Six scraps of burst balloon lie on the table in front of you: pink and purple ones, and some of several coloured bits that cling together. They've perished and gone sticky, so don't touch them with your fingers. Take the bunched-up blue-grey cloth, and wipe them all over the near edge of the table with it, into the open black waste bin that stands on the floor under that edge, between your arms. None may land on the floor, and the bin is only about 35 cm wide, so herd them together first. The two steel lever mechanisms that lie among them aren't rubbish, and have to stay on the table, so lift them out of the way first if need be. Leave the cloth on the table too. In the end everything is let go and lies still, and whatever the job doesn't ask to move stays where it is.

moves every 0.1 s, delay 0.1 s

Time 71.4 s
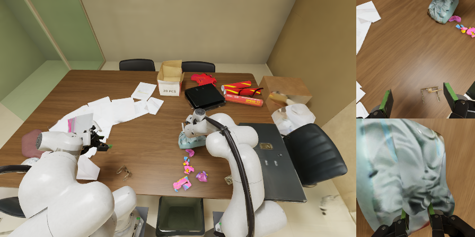C551 R533775436498599517480483597035e555639336 L390702373541579545574500433088e433602259

R521500459501509500490
R514500456500508500490
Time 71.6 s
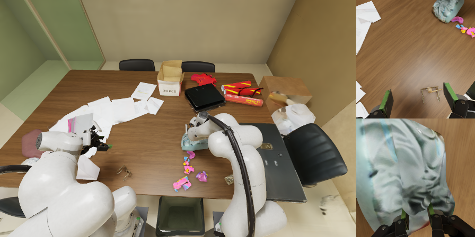C551 R539775428499599517488483598035e556635334 L390702373541579545574500433088e433602259

R514500456500508500490
R513500456501508500490
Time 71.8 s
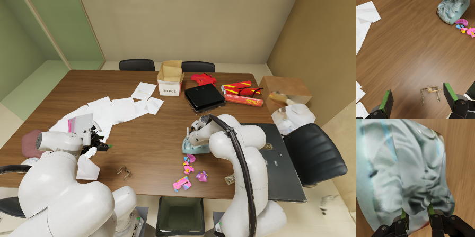C551 R542775419500599517494483598035e556630330 L390702373541579545574500433088e433602259

R512500455501508500490
R512500454501509500490
